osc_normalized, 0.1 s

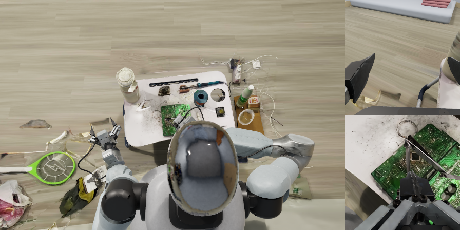R 354 53 318, 42 48 -77, 76 -65 0, 1. L 339 394 438, 88 40 -26, 42 -91 0, 92. Camera -11 53 1513, 33 0 -94, -2 -100 -1

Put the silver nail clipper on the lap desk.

[0.003, 0.161, -0.018, -0.001, 0.003, 0.014, 1.00, 0.000, 0.000, 0.000, 0.000, 0.000, 0.000, -1.00]
